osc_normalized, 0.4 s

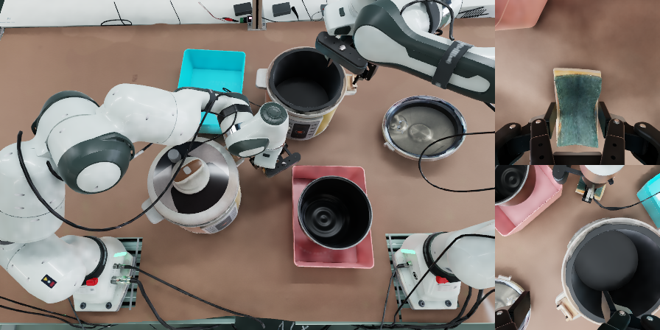R 454 -213 372, 0 0 -100, 66 75 0, 83. L 327 -26 30, -2 0 -100, -50 87 1, 52. Camera -35 32 1047, 33 1 -94, -1 -100 -2

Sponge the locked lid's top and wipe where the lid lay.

[0.000, 0.000, 0.000, 0.000, 0.000, 0.000, -0.89, -0.001, 0.003, 0.002, -0.005, -0.006, 0.002, -0.71]
